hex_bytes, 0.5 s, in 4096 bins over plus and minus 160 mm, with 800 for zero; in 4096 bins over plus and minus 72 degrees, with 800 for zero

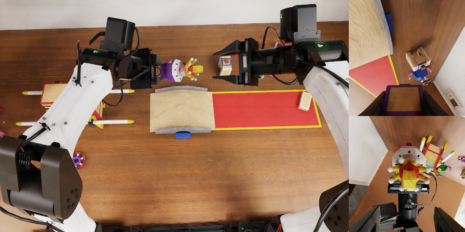R 107 514 331, -84 50 23, 1 43 -90, 51. L -40 613 374, 55 76 36, -1 -42 91, 31. Camera 793, 0 93 36, 100 0 0

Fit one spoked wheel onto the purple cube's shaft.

7159BA6CC8198CF5CD74168E47B5CC7F87FC804FFF
